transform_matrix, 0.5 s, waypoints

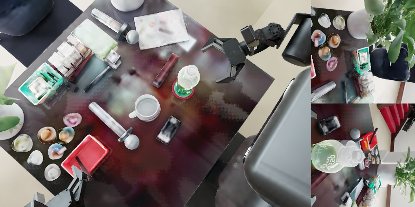R 228 -197 185, 45 78 -43, 86 -50 0, 107. L 361 325 247, 79 -23 -57, -26 -96 3, 107. Camera 202 97 870, 12 -15 -98, -79 -62 0
right matrix: 0.215 0.864 0.455 0.228 0.369 -0.503 0.781 -0.197 0.904 0.000 -0.428 0.185; gripper: 0.107
left matrix: 0.559 -0.264 0.786 0.361 -0.129 -0.964 -0.232 0.325 0.819 0.028 -0.573 0.247; gripper: 0.107

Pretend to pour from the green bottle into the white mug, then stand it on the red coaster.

right matrix: 0.216 0.865 0.454 0.224 0.374 -0.502 0.780 -0.205 0.902 0.001 -0.432 0.191
